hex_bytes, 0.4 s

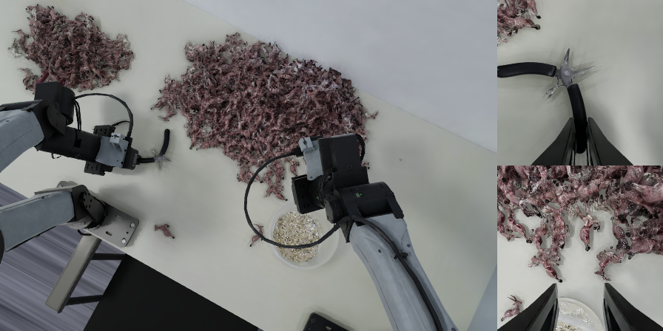R 120 687 60, -21 96 19, 95 16 25, 41. L -254 731 125, 61 79 -9, -17 2 -98, 13. Camera 753, 0 99 15, 100 0 0

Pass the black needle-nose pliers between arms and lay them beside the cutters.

7FE8908826347D9B2492A7FE7FD7F981A8037DEFFF
